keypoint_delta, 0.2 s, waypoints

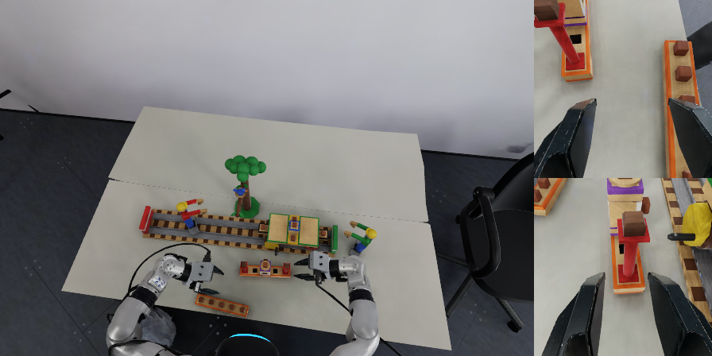R 108 1009 252, -88 47 7, 9 1 100, 30. L -129 1011 215, 78 62 -12, -15 -1 -99, 51. Camera 1073, 1 87 49, 100 -1 0

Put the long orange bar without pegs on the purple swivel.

R500500500500500505499499496 L487496478487509492494509500
